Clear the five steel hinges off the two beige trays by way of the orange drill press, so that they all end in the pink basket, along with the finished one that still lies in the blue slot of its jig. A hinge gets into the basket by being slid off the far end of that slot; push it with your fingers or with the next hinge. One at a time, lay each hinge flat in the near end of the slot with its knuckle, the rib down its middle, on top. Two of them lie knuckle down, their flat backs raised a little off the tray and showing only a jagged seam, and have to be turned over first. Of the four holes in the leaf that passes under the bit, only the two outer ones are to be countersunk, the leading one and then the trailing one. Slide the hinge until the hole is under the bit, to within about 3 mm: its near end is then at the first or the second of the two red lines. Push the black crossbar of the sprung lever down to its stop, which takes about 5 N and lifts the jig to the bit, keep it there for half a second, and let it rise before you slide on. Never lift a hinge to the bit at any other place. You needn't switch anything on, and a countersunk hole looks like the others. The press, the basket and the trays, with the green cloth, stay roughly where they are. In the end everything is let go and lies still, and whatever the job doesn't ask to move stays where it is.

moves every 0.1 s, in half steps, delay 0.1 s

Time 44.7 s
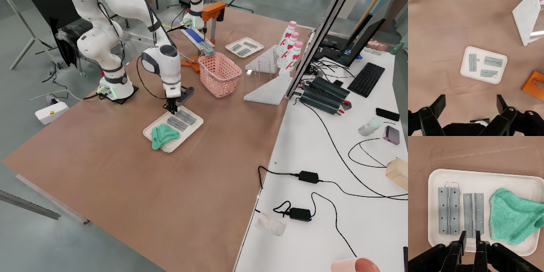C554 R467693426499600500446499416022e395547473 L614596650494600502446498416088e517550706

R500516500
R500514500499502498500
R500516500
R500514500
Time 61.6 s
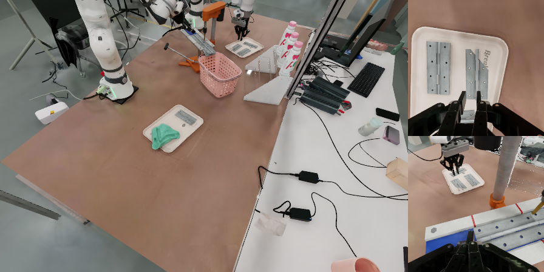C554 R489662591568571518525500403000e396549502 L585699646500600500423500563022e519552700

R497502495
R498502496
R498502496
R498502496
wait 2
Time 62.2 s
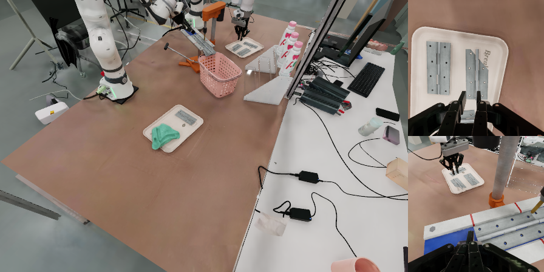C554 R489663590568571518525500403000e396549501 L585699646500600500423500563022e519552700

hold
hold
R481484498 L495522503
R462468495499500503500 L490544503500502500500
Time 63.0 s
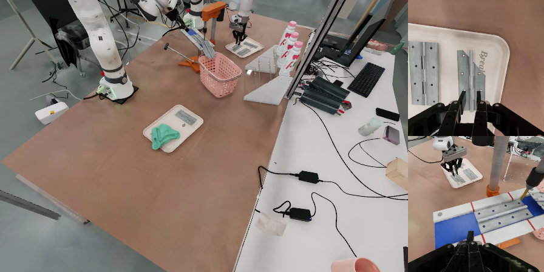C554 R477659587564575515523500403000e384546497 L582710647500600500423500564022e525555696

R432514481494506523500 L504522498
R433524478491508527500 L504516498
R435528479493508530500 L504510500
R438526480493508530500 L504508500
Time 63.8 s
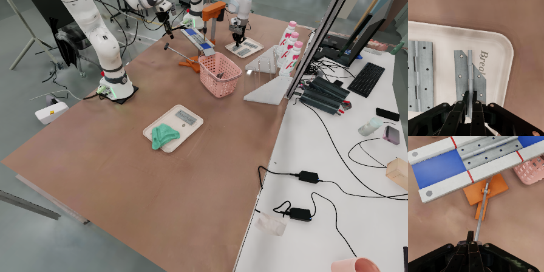C554 R450669577531595500511496401000e375545493 L582714647500600500424500564008e527557695

R450544494497504517500 L502482499500500500493
R458550501498502510500 L502458499500500500493
R466560508 L501434502500500500493
R470564506 L498426501
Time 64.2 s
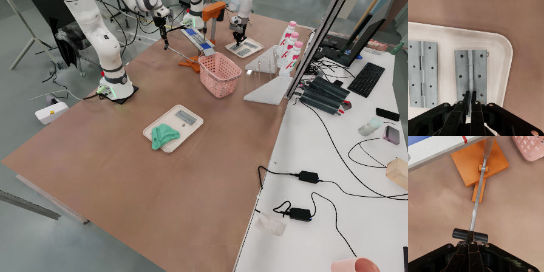C554 R440678576521598497509495401000e378545495 L583709647500600500423500564007e525555696

R479562506 L496432502
R485560505 L496436500
R491548505 L496436502
R496534502 L496438502
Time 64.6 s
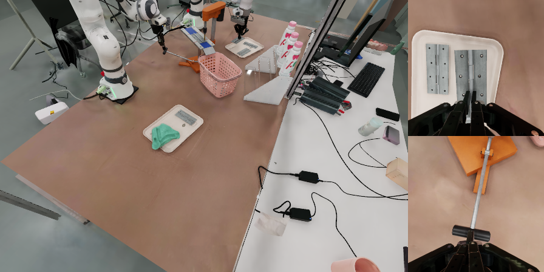C554 R436690577521598497509495401000e384547501 L583695647500600500423500564007e516550703

R500520500 L496464500
R500516500 L497488499
R500514500 L499504498
R500512500
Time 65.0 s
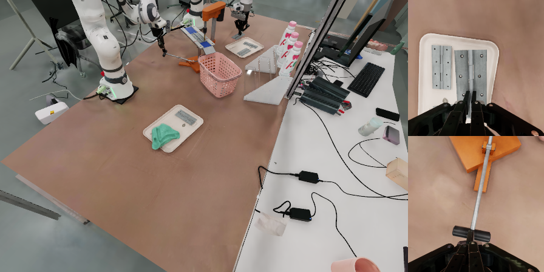C554 R435694577521598497509495400000e387547503 L582689647500600500423500564007e511548706

R502508499 L501496497
R502508499 L499496498
R502508499
R502508499
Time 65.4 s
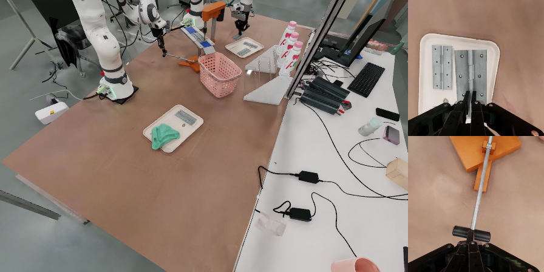C554 R435694577522598497509495400000e387547503 L582689647500600500424500564007e512548706

R502508499
R503508501
R506480499
R511456499
R510456497
R504466498
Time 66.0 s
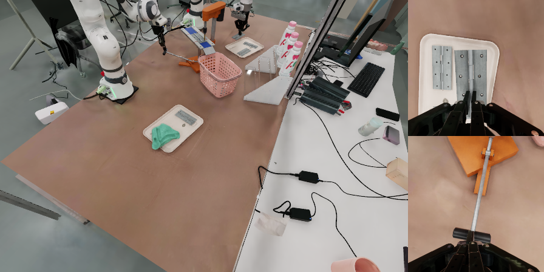C554 R437688577522598498509496400000e384547501 L582689647500600500424500564007e512548706

R502478499
R507470501
R507472501
R501484502
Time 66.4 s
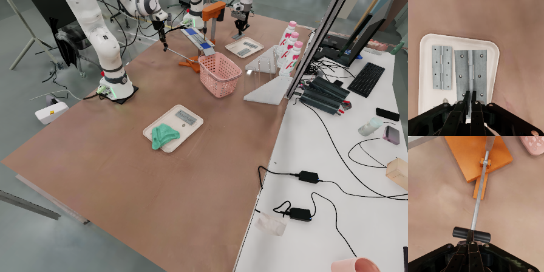C554 R439682576522598497509495400000e379546497 L582689647500600500424500564007e512548706

R500490500
R500488500
R500488500500498500500
R501486502
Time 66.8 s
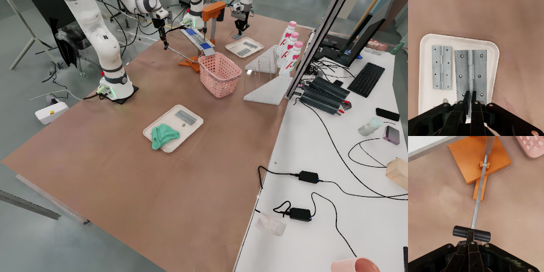C554 R440679576522598497509495401000e377545496 L582689647500600500424500564007e512548706

R501484502
R501490502
R499496503
hold
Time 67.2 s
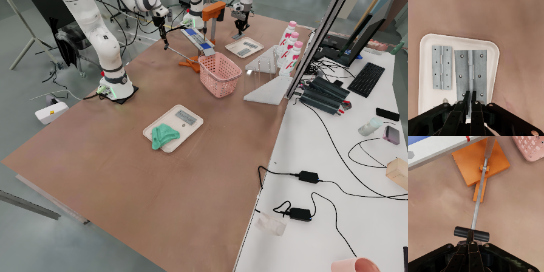C554 R440677576522597497509495401000e376545494 L582689647500600500424500564007e512548706

R496502502
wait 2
R520482512503498487500
R544462520506498472500
R539464514505498475500
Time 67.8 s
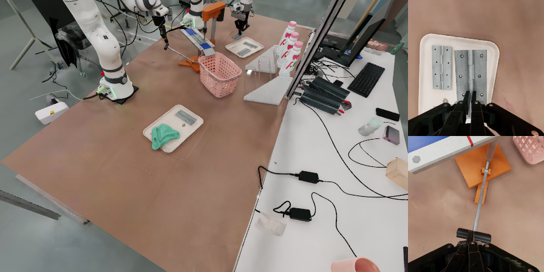C554 R443674578527596499510496401000e375545494 L582689647500600500424500564007e512548706

R538470512503498476500
R548466520505496470500
R540472518505498475500
R534476514506498477500
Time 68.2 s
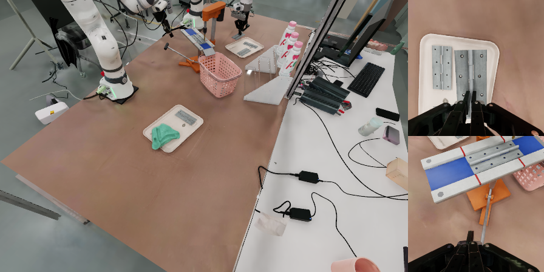C554 R452667582545589503511498401000e373545494 L582689647500600500424500564007e512548706

R545466522507496470500
R539472516505498475500
R538482517503498480500
R548478527504496478500
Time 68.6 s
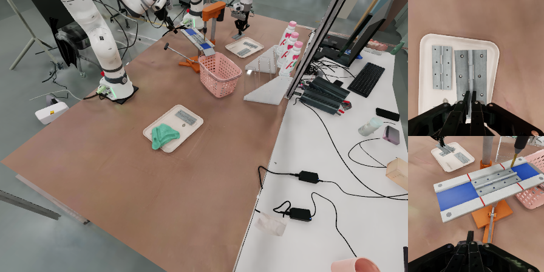C554 R459661585560580507513499401000e374545495 L582689647500600500424500564007e512548706

R567484535504498478500
R566502536503500487500
R563504535502500490500
R560504534502498495500
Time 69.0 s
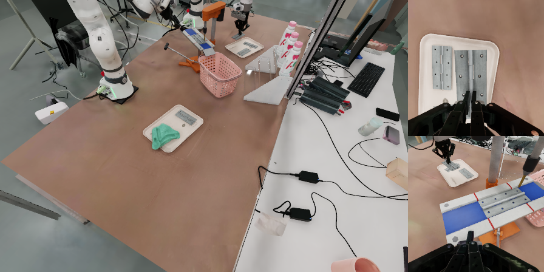C554 R472659591569572510514500401000e383546500 L582689647500600500424500564007e512548706

R557512534
R558516535
R549512513
R538508490
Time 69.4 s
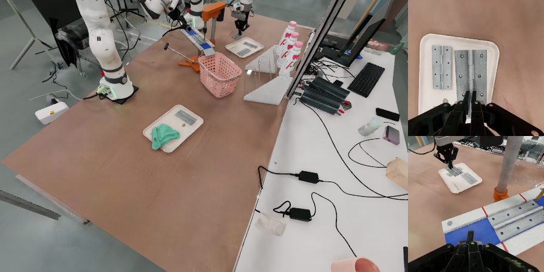C554 R483662597569571510515500401000e395549504 L582689647500600500424500564007e512548706

R527502469
R520502465
R518500460
R521496458
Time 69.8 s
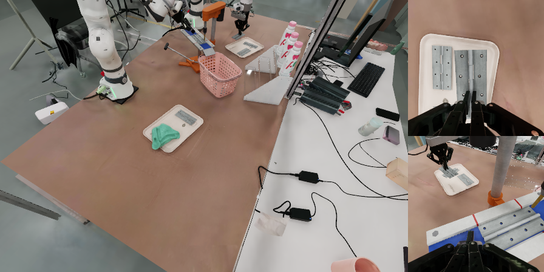C554 R489663592570571510515500401000e398550503 L582689647500600500424500564007e512548706

R527498452502502499500
R532500443500506500500
R530500444500520500500
R527496451499532498500
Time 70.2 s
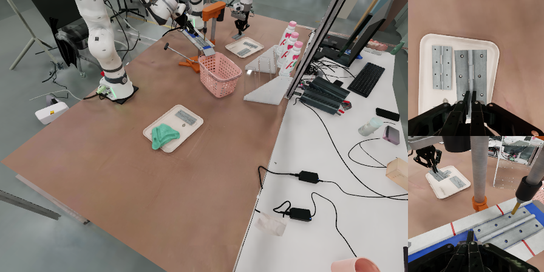C554 R496663581570571507510500400000e397549500 L582689647500600500424500564007e512548706

R520496461499532498500
R516498469500524500500
R517502471501518502500
R511502486500510500500
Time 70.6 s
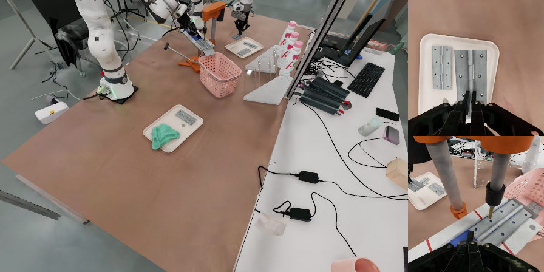C554 R500663572570571493489500401000e397549500 L582689647500600500424500564007e512548706

R507500492
R507500487
R512500483
R508500485
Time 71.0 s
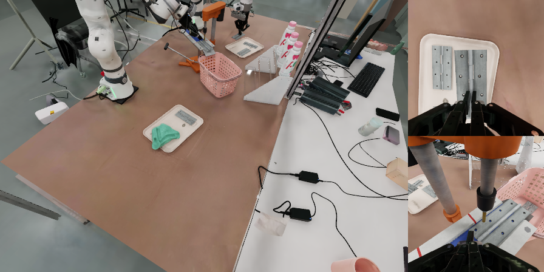C554 R502663570570571491486500401000e397549500 L582689647500600500424500564007e512548706

R504498491
R504498491
R505498488
R506500486
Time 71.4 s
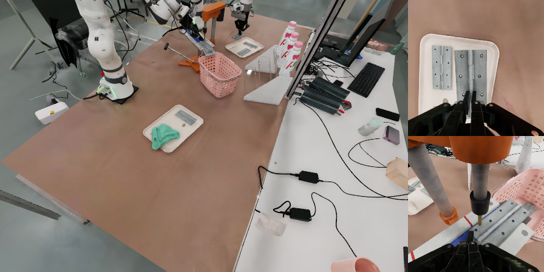C554 R503663568570571491486500401000e397549500 L582689647500600500424500564007e512548706

R504500491
hold
hold
hold
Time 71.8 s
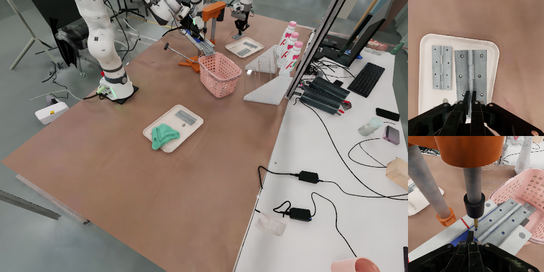C554 R504663566570571491487500401000e396548499 L582689647500600500424500564007e510547706

R479482499 L478482493503492496493
R460468496499498503500 L458462488503484492493
R447472498 L443448484504482489493
R452490502499498507500 L444450488504482489493
R456506507498496510500 L452458489504482491493
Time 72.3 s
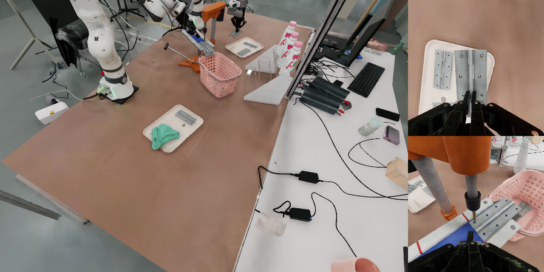C554 R496658566569572491488500401000e388547498 L574681644505600501417503556007e502545710

R474500502499498507500 L468472489504488494493
R471494504500498504500 L467470492502486495493
R461500507499498507500 L461466493501482493493
R454500507499496507500 L444454488502482490493
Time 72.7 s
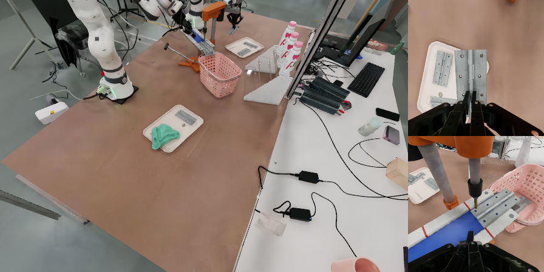C554 R490659568566575493490499400000e384546497 L566674642509600504411506546007e494544715

R468498503 L460466491501488493493
R471504504499498507500 L466472495500488496493
R465508506499496512500 L458470492500482496493
R455504509497494513500 L439456486498482492493
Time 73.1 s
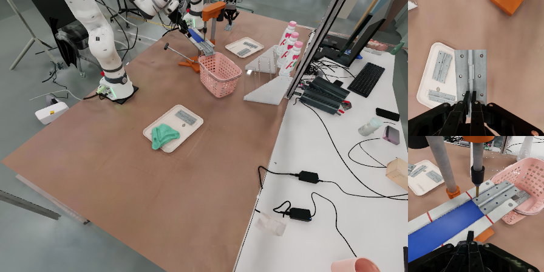C554 R482659569562578494493498400000e379545496 L557667640513599505407511535007e485544721

R468500503499498507500 L457466490499488494493
R470506502498498510500 L462474497498488496493
R466514504498494514500 L458472492499482498493
R454516507497492517500 L437458487498482496493
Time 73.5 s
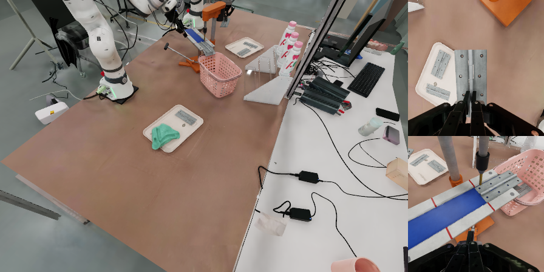C554 R475661570556582494496496400000e376545495 L547660639517598506404515525007e477545726

R471506504500496509500 L458470492500490496493
R464510505499494512500 L465478493499488498493
R449520506497490520500 L456476489497482499493
R456516507499494516500 L461476489497490499493
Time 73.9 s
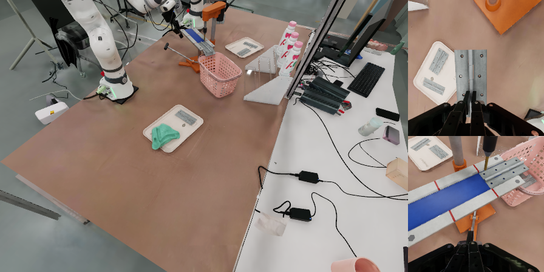C554 R467664572548587496502495400000e374545494 L537654637518598507402517514007e471547731

R460510505498494514500 L457474490499490498493
R449518506497490520500 L453480488497482499493
R429526511496490527500 L436472476496482500493
R433520514497490524500 L434470475496482500493
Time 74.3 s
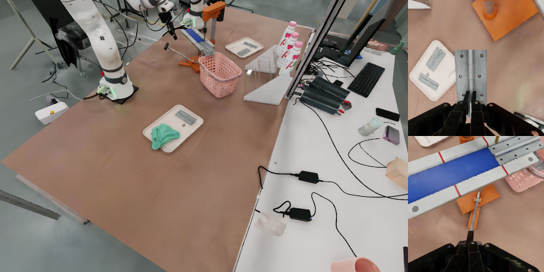C554 R456667573536593497509493401000e374545493 L527649634518598507402518504007e468548734

R438526511497490521500 L443478475496482502493
R440532510497490521500 L442484469496482502493
R450544507498494514500 L439488464496482505493
R462550508501498506500 L441490463496482505493
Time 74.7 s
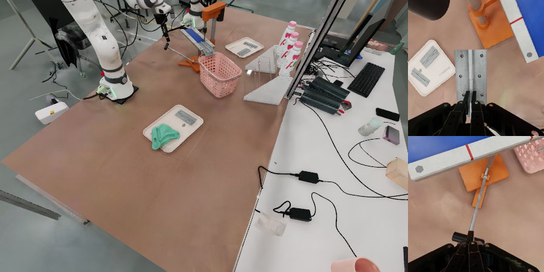C554 R444673575522597497517493402000e375545494 L514644629517598506402517490007e466549735

R470560506 L443494459496482505493
R473564505 L442496457496482505493
R481558503 L443500455496482506493
R486558503 L449502452496482506493
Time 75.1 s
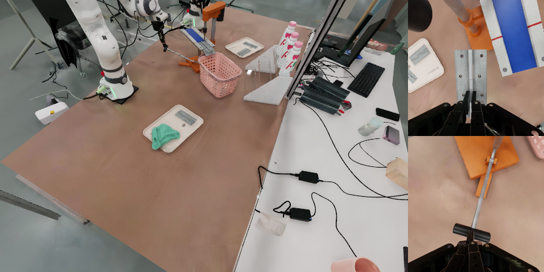C554 R437685577521598497518494402000e380546498 L502643621513599504404513476007e467548731

R494544501 L450504449495482507493
R498532501 L450506447495482507493
R502518499 L451512448495480507493
R500516500 L453516448496480509493
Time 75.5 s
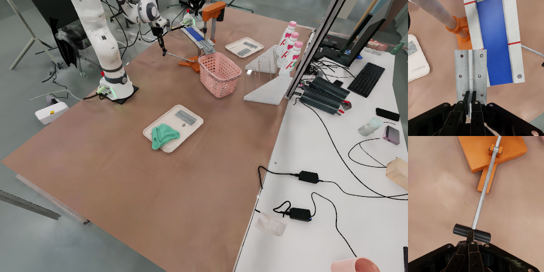C554 R435693577521598498518494402000e386547502 L491645611507600503408508463007e471546724

R502514499 L459522449496482509493
R502510499 L462526452497484508493
R504508498 L473530464498488505493
R504508498 L485530474497492504493
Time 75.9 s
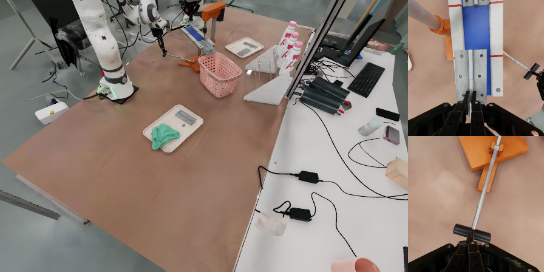C554 R435694577521598498518494402000e387547503 L482650602501600501413501451007e476545716

R504506498 L495524487
R504506498 L495520491
R504506498 L497512495
R504506498 L501504493
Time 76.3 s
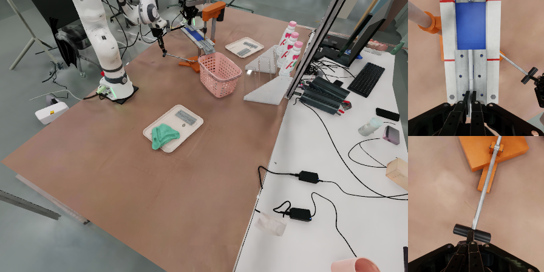C554 R435694577521598498518494402000e387547503 L481654600500600500414500449007e479545712

R508478498 L502500495
R514452497 L500498496
R518428495 L500498496
R513428495 L500498496
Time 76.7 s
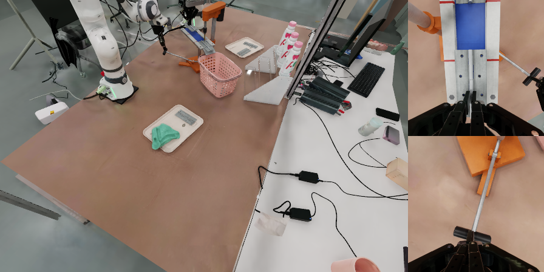C554 R437687577521598498518494402000e383546500 L481655600500600500414500449007e479545712

R511438499
R509452522502500490500
R506460546505500479500
R500472563506502472500
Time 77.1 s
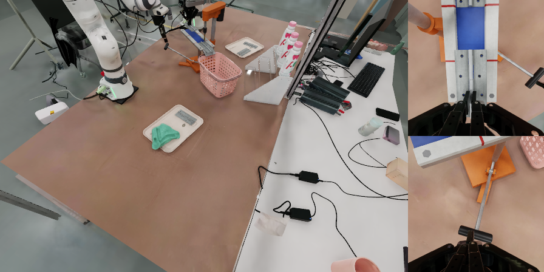C554 R440675580526597499518495402000e375545495 L481655600500600500414500449007e480545712

R504476561506502472500
R508478563506502472500
R505478563507502474500
R507476562507500474500
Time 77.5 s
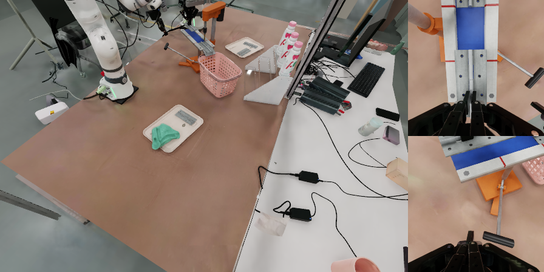C554 R440669593545589504516496401000e375546498 L481654599500600500414500449007e480545712

R506478560507500474500
R503488537505502484500
R505490531504502487500
R505486531504500487500
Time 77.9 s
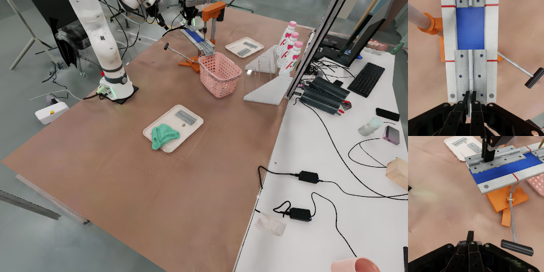C554 R441665603558581508515498401000e379547502 L481654599500600500414500449007e480545712

R501488538503500485500
R500494522502502490500
R502494517501502493500
R502494517501500493500
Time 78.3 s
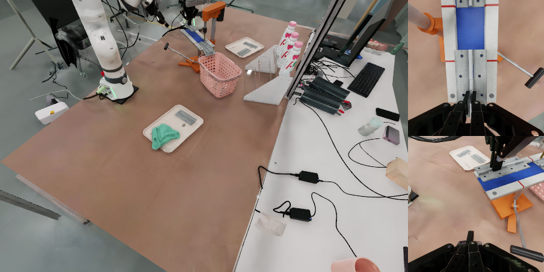C554 R441663609564576509515499401000e382547505 L481654599500600500414500449007e480545712

R501494520501500493500
R499496516502500495500
R500496509
R500496509502500495500
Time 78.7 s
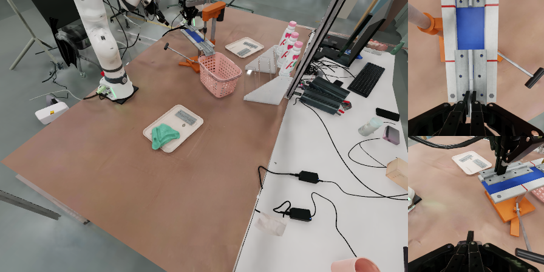C554 R441662612567573510515499401000e384548507 L481654599500600500414500449007e480545712

R501496511502502495500
R498496514502502495500
R500498509
hold
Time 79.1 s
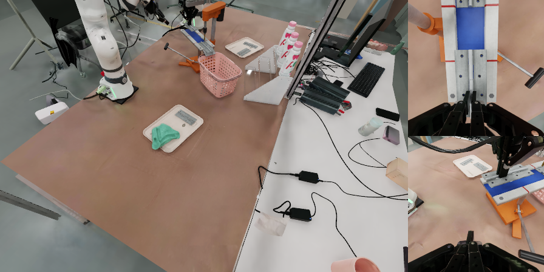C554 R441661614570571510514500401000e385548508 L481654599500600500414500449007e480545712

hold
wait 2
L505520497
L508538494
L507546492
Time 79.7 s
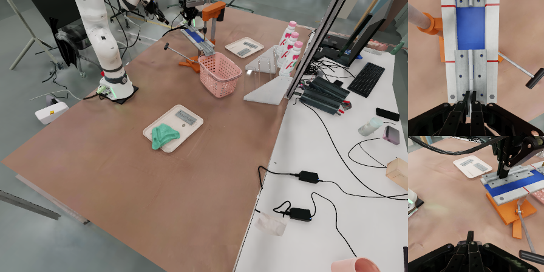C554 R441661614570571510514500401000e386549508 L481657599500600500414500449007e481545711

L505536493
L504520498
L501518502
L500512500
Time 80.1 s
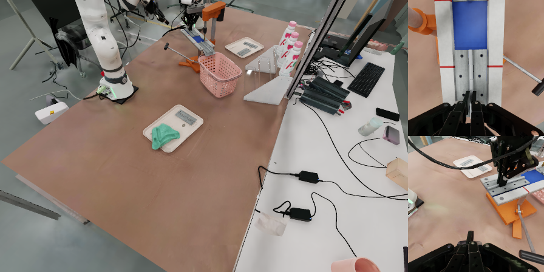C554 R441661614570571510514500401000e386549508 L482663598500600500414500449007e485545706

L500506500
L500500500500500500515
L500500500500500500515
R525500501500496500500 L501470506500498500515
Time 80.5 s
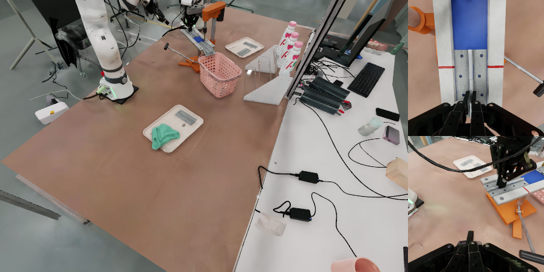C554 R441661614570571510514500401000e386549508 L482664598500600500414500449012e485545706

R549502500500492500500 L499442512500496500506
R558506500501490502500 L504422521
R547508501501492502500 L506426524502496499500
R537502502500492500500 L509436522
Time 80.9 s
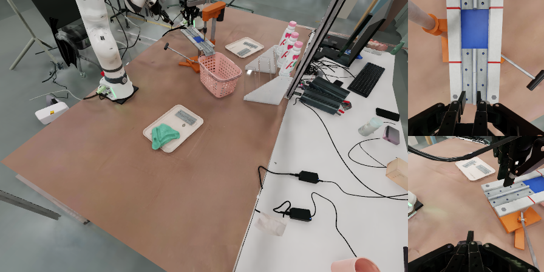C554 R450661614569571513519500402000e389549508 L483653600501600500415500447022e479545713

R523500502 L505456513501498502500
R529502503 L513460520501496502500
R534502505500496500500 L528458528
R546502506500494500500 L538442535500496500500
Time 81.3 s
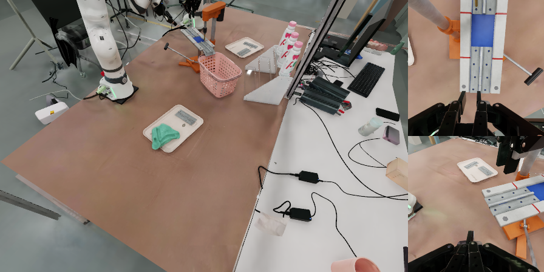C554 R457662614569571515522500402000e391549508 L486643604500600500417501444022e474545719

R530504502 L518462522
R534502510 L522474525500498500500
R546500519 L540476529499496503500
R541502515 L538476526
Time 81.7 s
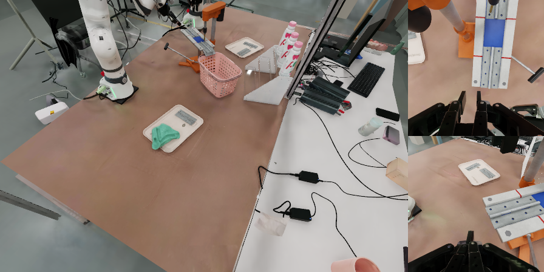C554 R464662616569571517524500403000e396551509 L492635609501600500419501442022e470546724

R538506508 L531478527500498500500
R536498504 L534482528502498499500
R538498487 L557470536500496500500
R526506471 L557470538499496503500
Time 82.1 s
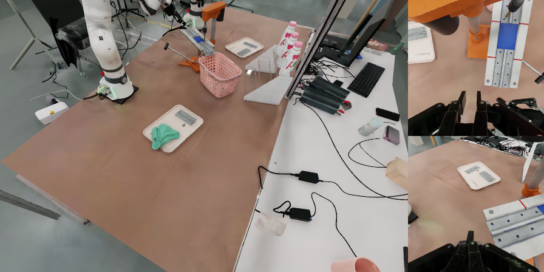C554 R473662617569570517524500403000e401553510 L501629614501600500420501440022e468547728

R516502461 L552476536500496500500
R518494460 L554478535500496500500
R523496457 L556476535
R527500451 L556478535500496500500
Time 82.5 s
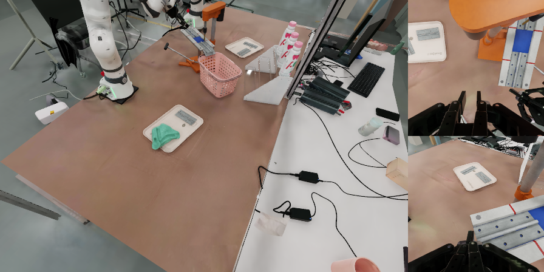C554 R478663610569571517524500403000e400552507 L513624621500600500422500437022e467548731

R527500448 L548480529
R526500449 L540482527500498500500
R511500470 L522490516
R510500475 L513494512
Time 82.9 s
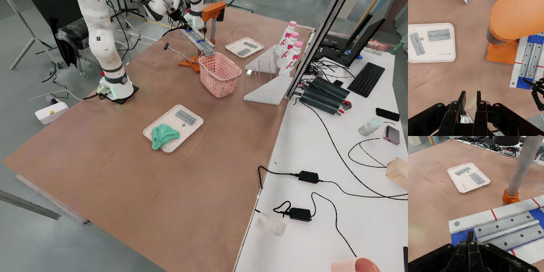C554 R484663600569571517524500403000e398550504 L523620626500600500424500435022e467548732

R511498474 L506496508
R517498467 L512494510500498500500
R510498479 L508496507
R506498486 L503498505
